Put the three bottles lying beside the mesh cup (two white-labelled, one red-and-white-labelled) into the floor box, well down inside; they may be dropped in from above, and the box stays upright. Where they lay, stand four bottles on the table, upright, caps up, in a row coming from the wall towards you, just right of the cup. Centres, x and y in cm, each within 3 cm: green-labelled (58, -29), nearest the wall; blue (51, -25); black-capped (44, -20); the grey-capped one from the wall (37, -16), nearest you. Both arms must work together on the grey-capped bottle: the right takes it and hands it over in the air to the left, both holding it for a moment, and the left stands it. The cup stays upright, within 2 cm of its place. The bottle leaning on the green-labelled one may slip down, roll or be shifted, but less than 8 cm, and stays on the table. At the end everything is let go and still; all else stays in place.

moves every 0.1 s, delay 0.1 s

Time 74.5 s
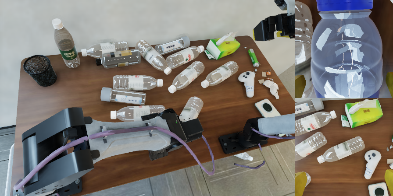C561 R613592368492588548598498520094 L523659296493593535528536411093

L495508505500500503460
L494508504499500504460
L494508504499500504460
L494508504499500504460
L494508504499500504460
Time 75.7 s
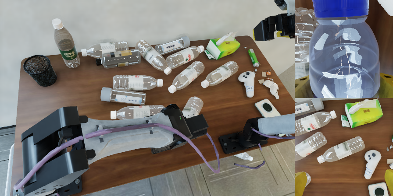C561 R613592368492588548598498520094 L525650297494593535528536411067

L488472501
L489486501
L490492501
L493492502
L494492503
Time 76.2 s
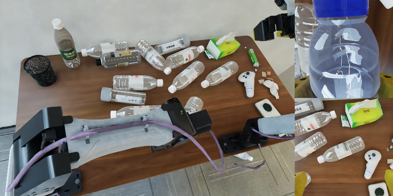C561 R613592368492588548598498520094 L523645296493593535527536411067

L494492503
L495492503
L495492503
L495492503
L495492503
L495492503
L496492503
L498492503
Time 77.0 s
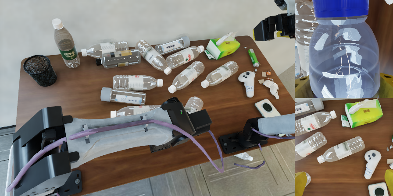C561 R613592368492588548598498520094 L522645296492593534527535410067

L499493502
L500495501
L500496501
L500496502
L500496501
L500496502
L500496501
L500496502
L500496501
L500496502
L500496501
L501496501
L499489506504498496490
L498482510507497494490
L495472519513494490490
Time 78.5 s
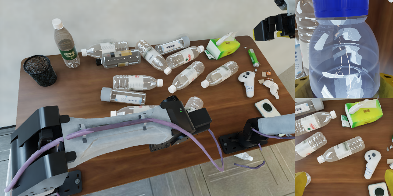C561 R613592368492588548598498520094 L522642297493593535528536411067

L491468528517491489490
L488470535519489489490
L486473539519488490490
L485477541517488491490
L485478542517488491490
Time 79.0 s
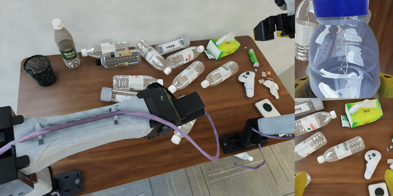C561 R613592368492588548598498520094 L517630308500586551542547422067

L484479543516489491490
L484481543515490492490
L483483544515491492490
L484485544515491492490
L483488544515491492490
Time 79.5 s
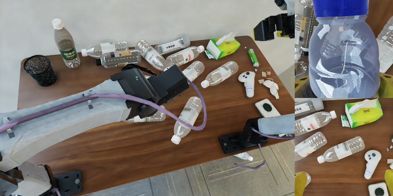C561 R613592368492588548598498520094 L509624322499578562556552435067

L483488545516490491490
L481488545517489490490
L480487544519489489490
L478486543520488488490
L477484542521487487490
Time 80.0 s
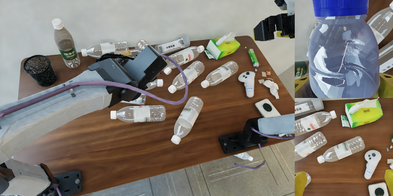C561 R613592368492588548598498520094 L498622339495568573570555454067

L475483540521486485490
L473482538522486485490
L470482535522485484490
L468482533523485484490
L467485530524484483490
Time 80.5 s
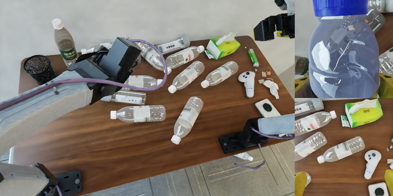C561 R613592368492588548598498520094 L485621351489554583583551477067

L465487527525483482490
L466491523526483480490
L466493520527483480490
L465494515529483480490
L464493512530483480490
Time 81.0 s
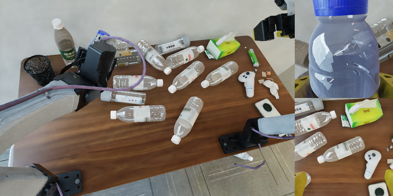C561 R613592368492588548598498520094 L469626357478540589591540505067

L461491508532483481490
L460489506533484482490
L459489503534484483490
L459492501533484484490
L463494503532485485490
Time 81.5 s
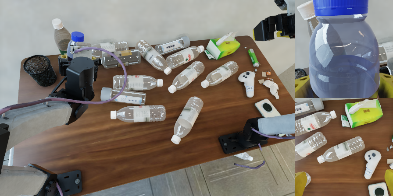C561 R613592368492588548598498520094 L452630358464519591592522532067

L466493505531486486490
L477495503526490488490
L487497499520493491490
L494498495516496493490
L495501495512497494490
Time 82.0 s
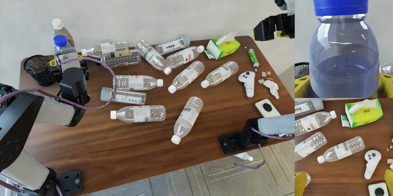C561 R613592368492588548598498520094 L444633360454506588589507546067

L495506493509498495490
L495507493508498495490
L496508494507498496490
L496507495506498497490
L497505495505498497490
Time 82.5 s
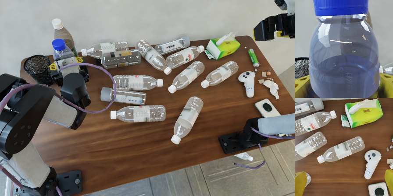C561 R613592368492588548598498520094 L443636360452502588588502548067

L497506495504499497490
L497508495504499498490
L498509496503500498490
L498509496502500498528
L498509495501500499528
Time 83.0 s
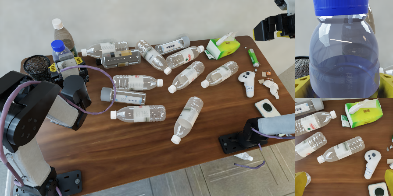C561 R613592368492588548598498520094 L443636360451500587587500549068

L500508497501501499524
L501506498
L503502500501502500500
L505501502501503500500
L505501502
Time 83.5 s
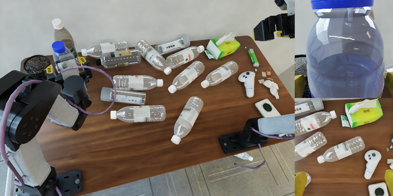C561 R613592368492588548598498520094 L443637360451500587587500549093

L504501502
L504500501
L504500501
L503500501
L503500501
L504500501
L503500501
L503500501
L503500501
L503500501
L503500501
L503500501
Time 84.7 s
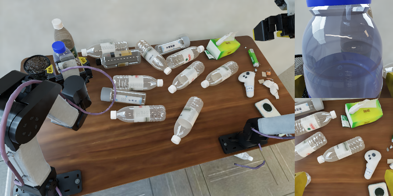C561 R613592368492588548598498520094 L443638360452501588588500548093

L502500500
hold
hold
hold
hold
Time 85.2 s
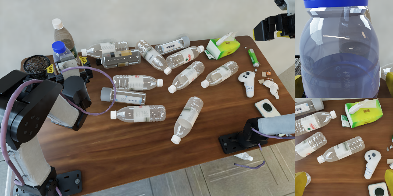C561 R613592368492588548598498520094 L444637360453499588588499547093

hold
hold
R495500505498504502464 L502500495
R489501511497507503464 L504499490
R480502519495513506480 L507497480
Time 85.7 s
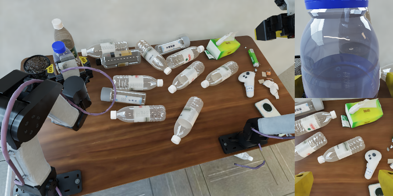C561 R611592369492588547598500518060 L444638360453500588588499547093

R474503524493518507500 L510493472
R472504526493522508500 L512486464
R472506526492524508500 L511482460503497499500
R473508524493525508500 L518483465500498503500
R473509523493526508500 L524485472497500508500
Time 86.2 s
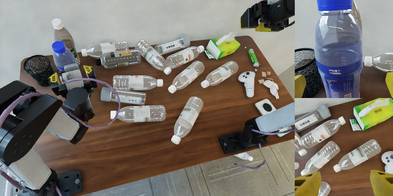C561 R598595379491591540600510499059 L451635348457500590590500543093

R472511521494525508500 L530488486493502513500
R471511521494525507500 L531493494489503517500
R470513521495524507500 L531494505488504519468
R469514521496524506500 L533491513488505520468
R470516519496523506500 L531490519487506520483
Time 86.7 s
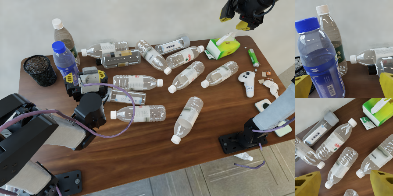C561 R585600387492594534595517473059 L466631347465500594592518534062

R469516520497523506500 L530491522486507520500
R469517520498523506500 L527491527485509520500
R469518519499523505500 L526492530483511520500
R468519517499523505500 L521494533481513519500
R468520517499522505500 L515497535480514519500
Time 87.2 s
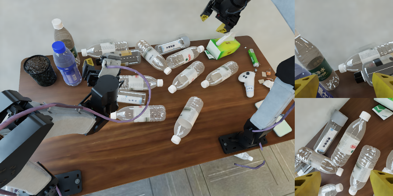C561 R573607392493595530586521453059 L477627356474506596589539522062

R468521517500522505500 L507501533478514519500
R469523516500522505500 L504505530477515518500
R469524514500522505500 L503510525476516518500
R469524513501522505500 L502514521475516517500
R469525512501523505500 L501518516474516517500
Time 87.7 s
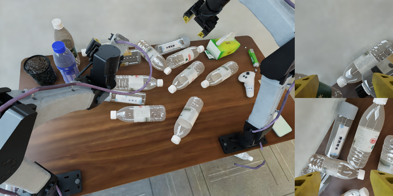C561 R558618396493596528570525433059 L479624371488525596581559495062

R470526512501523504500 L501520512474515516500
R471528512501522504500 L500520505474515516500
R472530511502522504500 L499519501474514515500
R477530510502521504500 L497518495473514515500
R479529510502519503500 L495517491473514514500
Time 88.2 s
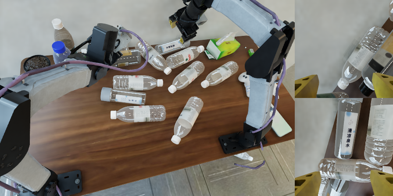C561 R545628398493596529551528419059 L479627376497549587566567465062

R488532510502514501500 L493516486473514514500
R495536510501509499500 L492517483473514514500
R500533509501506498500 L491517481473514514500
R500529509501504498500 L490517479473513513500
R501523509501503498500 L489517478473513513500
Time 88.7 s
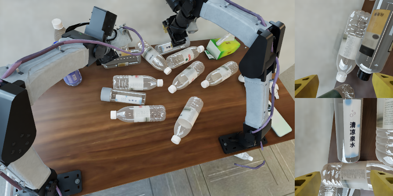C561 R541637400493595530541530414059 L477630373502571571547562437062

R502520507501503497500 L488517477473514512500
R503516505501502497500 L487520479474513512500
R504514503500502496500 L486522480475513511500
R506512502500502496500 L487524485481509508500
R506511502500502496500 L488523488487505505500
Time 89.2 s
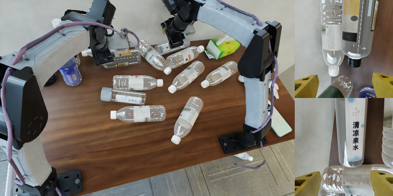C561 R540640401492595531541531414059 L474635370501585553531550419062

R506511502500502496500 L490520492492502503500
R506510501500502496500 L493514494495501501500
R506510501499502496500 L493514495495500501500
R507510501499502496500 L493515497496500500500
R506509501499502496500 L493515498496499500500
